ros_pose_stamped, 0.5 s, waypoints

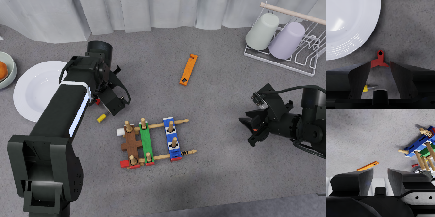R 310 -277 139, 57 39 -72, -38 90 18, 27. L 551 102 51, 31 15 -94, 45 -89 0, 37. Camera 157 6 756, 36 -11 -92, -29 -96 1
right_pose: {position: {x: 0.3102, y: -0.2772, z: 0.1387}, orientation: {x: -0.152, y: 0.916, z: 0.157, w: 0.337}}
right_gripper: {position: 0.0274}
left_pose: {position: {x: 0.5508, y: 0.1019, z: 0.0507}, orientation: {x: -0.958, y: -0.229, z: -0.170, w: 0.040}}
left_gripper: {position: 0.0365}

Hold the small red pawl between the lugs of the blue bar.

right_gripper: {position: 0.0279}
left_pose: {position: {x: 0.5629, y: 0.1089, z: 0.0080}, orientation: {x: -0.958, y: -0.230, z: -0.167, w: 0.039}}
left_gripper: {position: 0.0376}
